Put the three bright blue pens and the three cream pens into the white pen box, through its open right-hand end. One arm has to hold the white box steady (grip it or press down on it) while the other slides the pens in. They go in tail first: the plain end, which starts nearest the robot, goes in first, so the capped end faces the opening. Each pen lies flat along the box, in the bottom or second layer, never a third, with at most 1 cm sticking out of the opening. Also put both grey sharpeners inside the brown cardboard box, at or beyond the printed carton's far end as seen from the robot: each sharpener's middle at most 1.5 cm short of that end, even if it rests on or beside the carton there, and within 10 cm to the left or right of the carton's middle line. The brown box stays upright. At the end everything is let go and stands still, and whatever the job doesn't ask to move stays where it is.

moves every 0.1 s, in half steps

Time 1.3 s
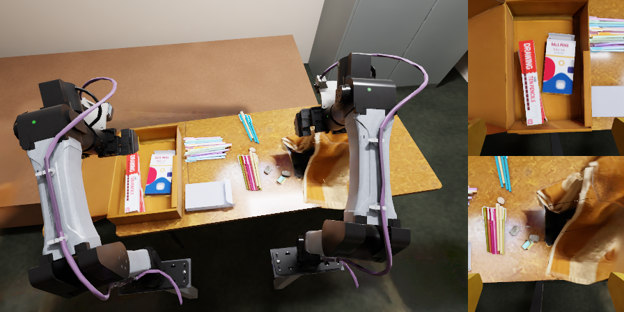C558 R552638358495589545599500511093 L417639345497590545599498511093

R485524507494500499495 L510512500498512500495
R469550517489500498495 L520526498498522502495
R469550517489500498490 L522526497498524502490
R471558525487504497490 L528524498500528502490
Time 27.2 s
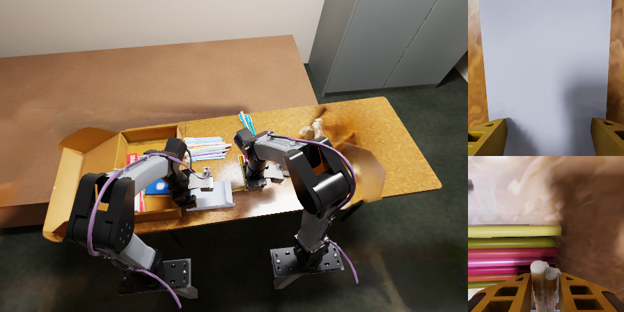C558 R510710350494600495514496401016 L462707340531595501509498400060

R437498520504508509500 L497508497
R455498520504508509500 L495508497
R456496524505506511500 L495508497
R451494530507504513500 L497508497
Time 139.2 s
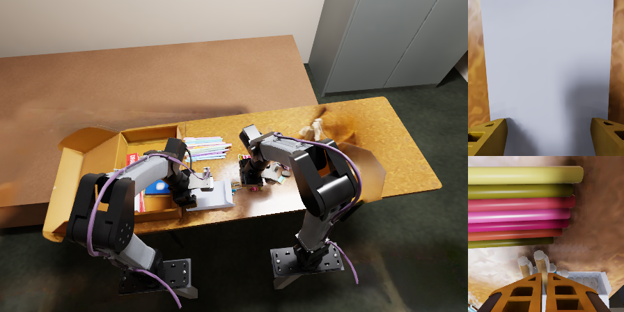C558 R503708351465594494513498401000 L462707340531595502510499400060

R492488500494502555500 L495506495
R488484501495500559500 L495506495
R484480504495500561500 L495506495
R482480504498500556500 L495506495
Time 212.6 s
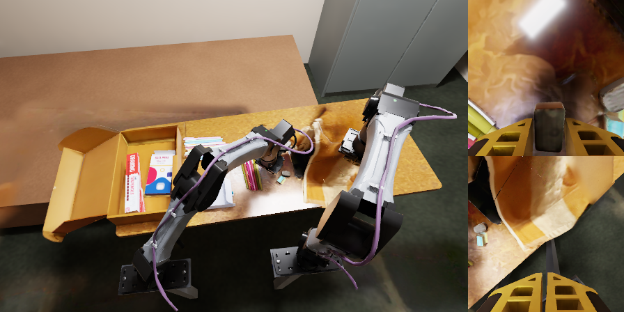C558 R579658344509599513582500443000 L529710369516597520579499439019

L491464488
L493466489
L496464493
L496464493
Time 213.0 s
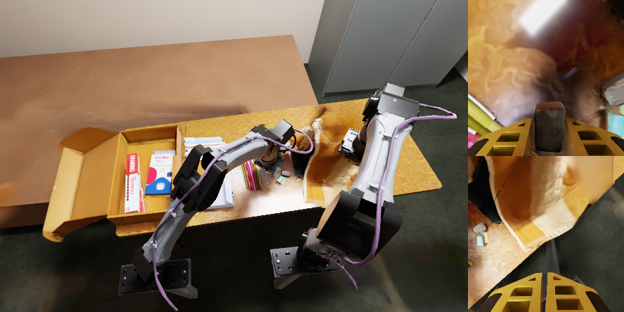C558 R579658344509599513582500443000 L528710368515597518579500439019

L499464496
L500466498
L502466502
L505470503505500497500
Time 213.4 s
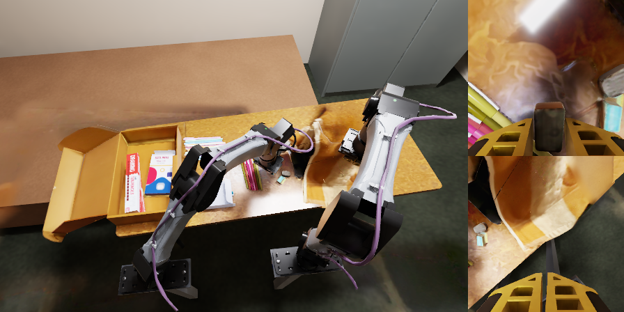C558 R579658344509599513582500443000 L527707368514597518579500439019

L505482503
L502496502
L500506498
L500508498
L500508498
L498508500
L498508500
L498508500
L498508498
L498508498
L498508498
L472492504498494502500
L445478512497488503500
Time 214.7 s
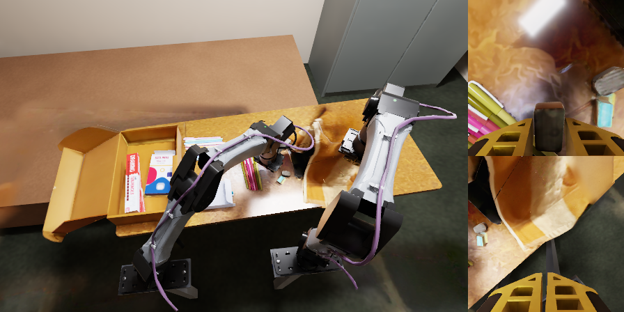C558 R579658344509599513582500443000 L527705368515597519580499440019

L449476510496490501500
L431452520498486500500
L419438523500484498500
L412436518498482498500
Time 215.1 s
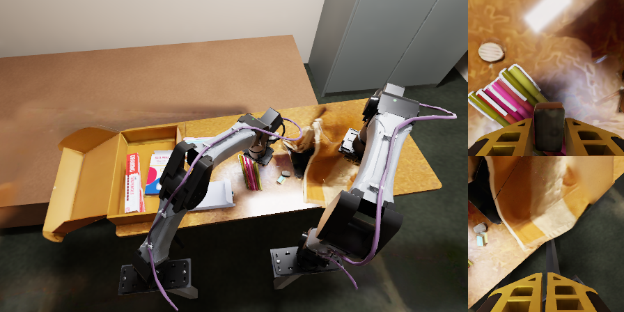C558 R579658344509599513582500443000 L516700372513597520584499446019

L409440517496482501500
L425452511496486501500
L423468505492488502500
L419476506492486502500
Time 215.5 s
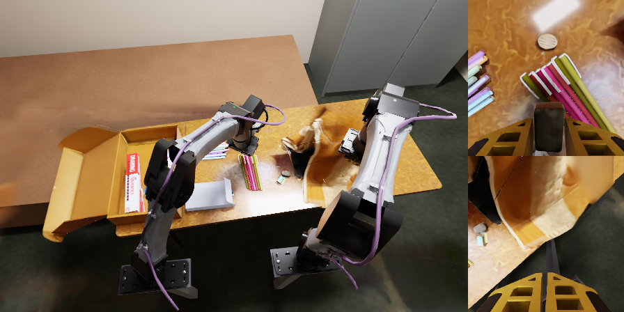C558 R579658344509599513582500443000 L503692377511597521589500455019

L413478507492486502500
L410484510494484499500
L412488510494486499500
L414492509494486499500
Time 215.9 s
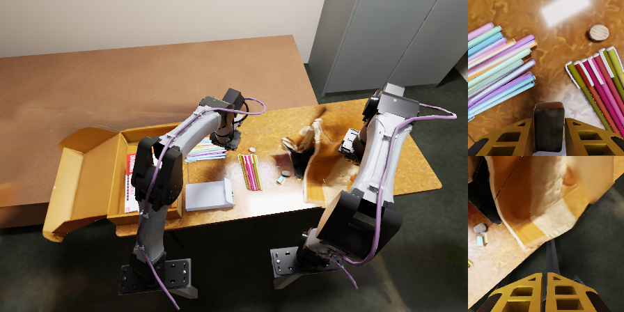C558 R579658344509599513582500443000 L488691380507598520594500465019

L440494506495492497500
L440494506495492497500
L436492506495490497500
L425492511495488497500
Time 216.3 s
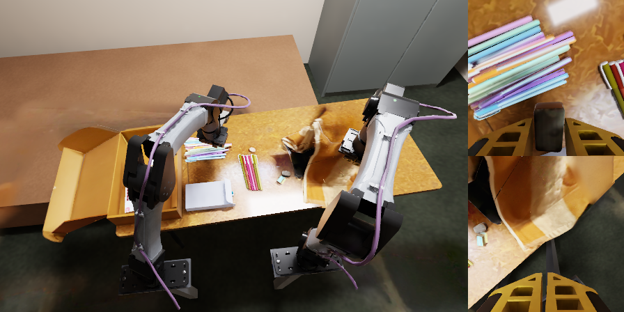C558 R579658344509599513582500443000 L477691383505598519596500473019

L436492506495490497500
L435492504495490497500
L435494504493490497500
L426492507493488497500
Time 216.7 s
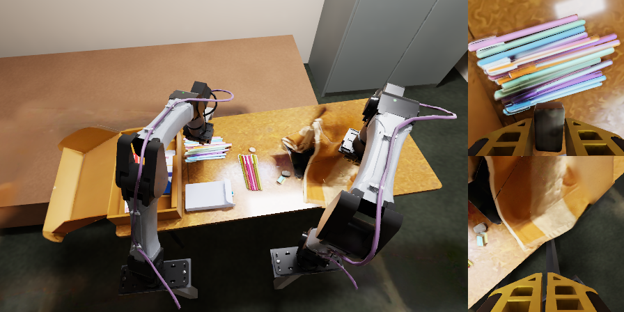C558 R579658344509599513582500443000 L465691386503598518598501481019

L440492506495490497500
L437492512497490497500
L438490516497490497500
L429490522497488497500
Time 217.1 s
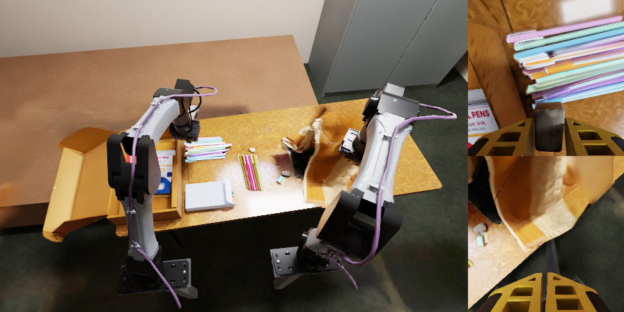C558 R579658344509599513582500443000 L453689388501598518599501489019

L443494519497490497500
L438508516493490495500
L437520512489490496500
L428524516487488497500
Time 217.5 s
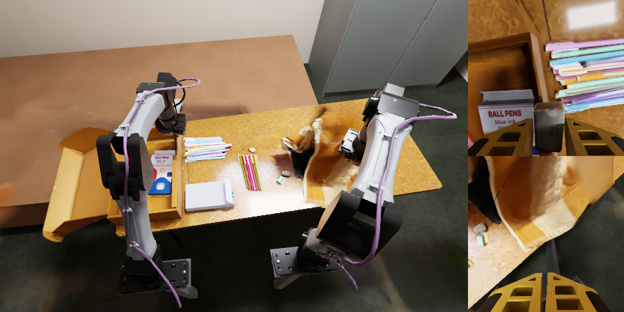C558 R579658344509599513582500443000 L441686392500598519600501498019

L441526513489490496500
L441530513489488496500
L439536512487488497500
L428540518487484497500
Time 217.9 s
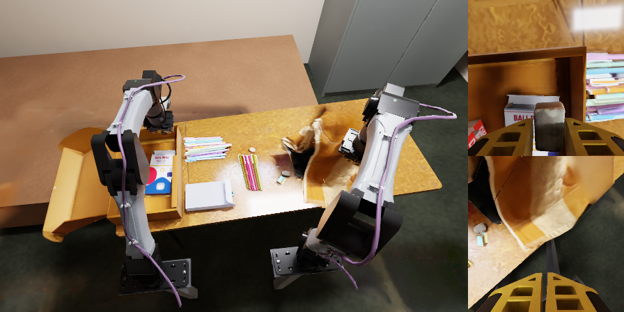C558 R579658344509599513582500443000 L430687396498598518600501506019

L449538512489488496500
L462562503489494496500
L479580499491500496500
L490580500491504496500
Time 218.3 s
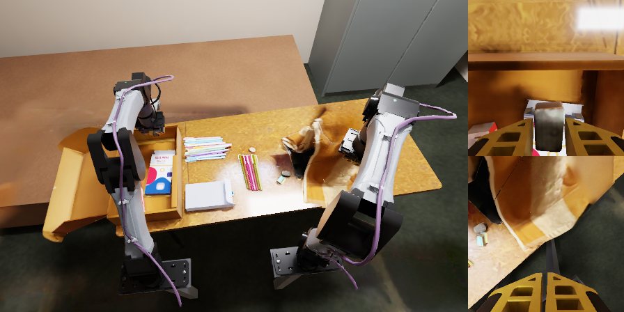C558 R579658344509599513582500443000 L422692395497599514599501512019

L495592505493504495500
L499586513
L499584513
L501576512
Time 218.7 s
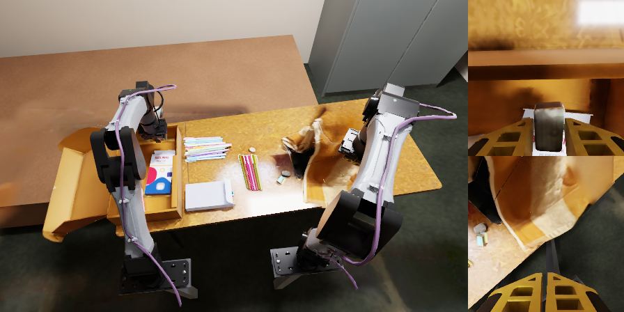C558 R579658344509599513582500443000 L422700395497599512599501511019

L501568512
L501562512
L500558510
L500554508
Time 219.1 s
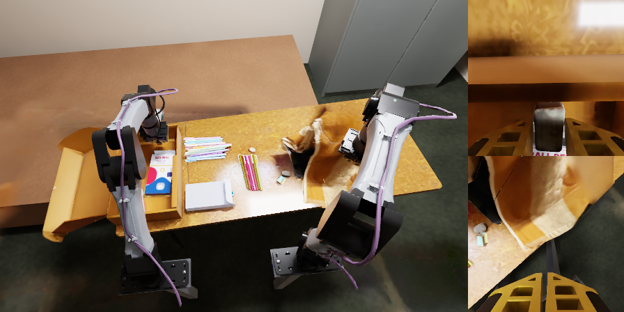C558 R579658344509599513582500443000 L422704396497599513599501511019

L501554506
L501554504
L500558502
L502556502
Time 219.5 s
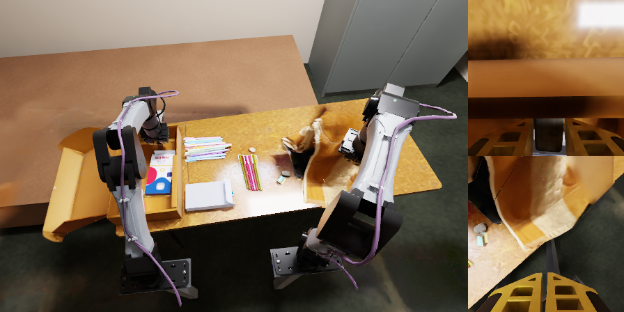C558 R579658344509599513582500443000 L422707396497599514599501511019

L502552502
L501544504
L502540502
L502540502
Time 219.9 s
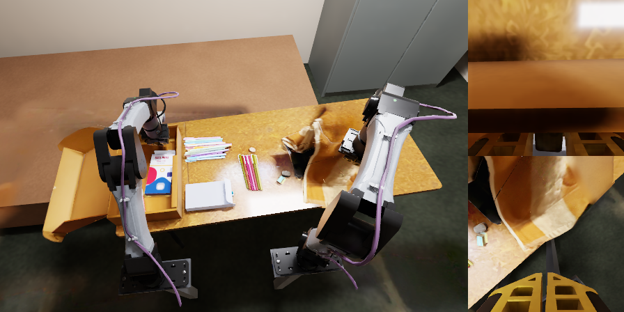C558 R579658344509599513582500443000 L422708396497599514599501511019

L502540502497502495514
L502536500497500497513
L502522498497500497508
L502506502
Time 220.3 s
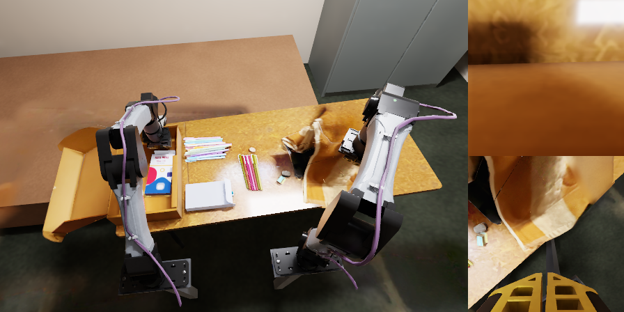C558 R579658344509599513582500443000 L422713396499599511599500510032

L501496504
L501496504
L498494502
L498496502
L498496502
L498496502
L500496502
L500496502
L498496502
L498496502
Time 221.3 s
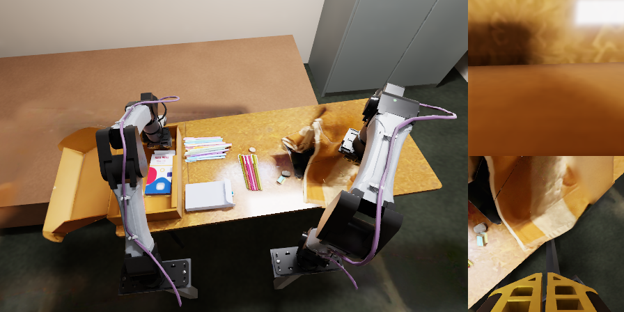C558 R579658344509599513582500443000 L422713396500599512599499510032

L500496502
hold
hold
hold
L500468498
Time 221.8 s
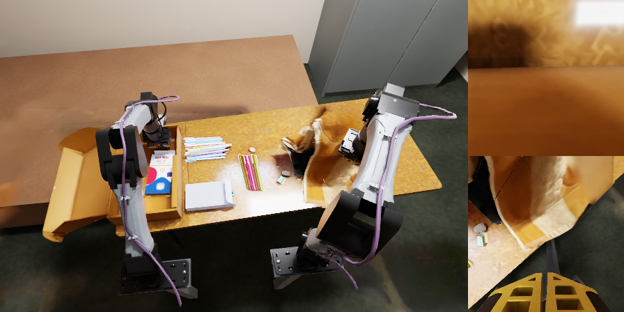C558 R579658344509599513582500443000 L422713397499599513599499510032

L500438500
L500402498
L502380489
L520380473494506499500
